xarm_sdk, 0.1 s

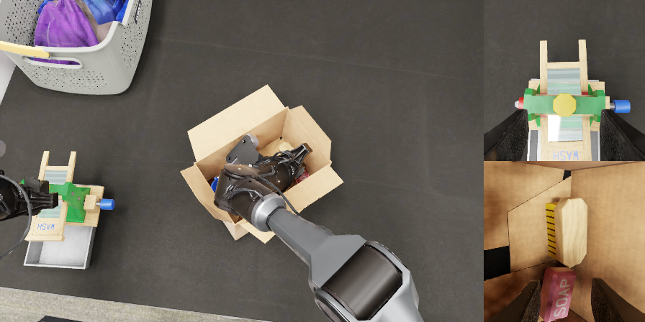R 390 -79 46, 46 -46 -76, 50 -57 65, 36. L 249 355 209, 49 3 -87, 7 -100 0, 52. Camera 85 -12 854, 36 4 -93, 12 -99 0
right.set_servo_cartesian([390.2, -78.9, 46.0, 139.2, -2.2, 42.8])
right.set_gripper_position(308)
left.set_servo_cartesian([249.0, 354.5, 209.1, 179.7, -29.2, 3.9])
left.set_gripper_position(439)

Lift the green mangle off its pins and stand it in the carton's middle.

right.set_servo_cartesian([388.4, -72.3, 99.0, 136.6, -9.4, 43.1])
right.set_gripper_position(298)
left.set_servo_cartesian([249.1, 354.5, 209.3, 179.6, -29.2, 3.9])
left.set_gripper_position(442)
